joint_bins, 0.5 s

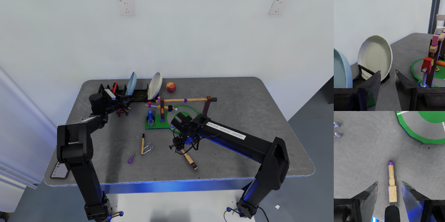R joints 46 98 81 -59 8 20, 270 -54 118, 24 8 -97, 43 -90 3, 35. L joints 7 113 69 30 55 17, 521 216 180, 64 -76 -14, -77 -64 -7, 22. Camera -106 49 832, 63 -3 -78, -4 -100 1

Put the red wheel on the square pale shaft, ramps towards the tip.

118 148 136 80 101 108 99 128 120 118 119 58 144 65
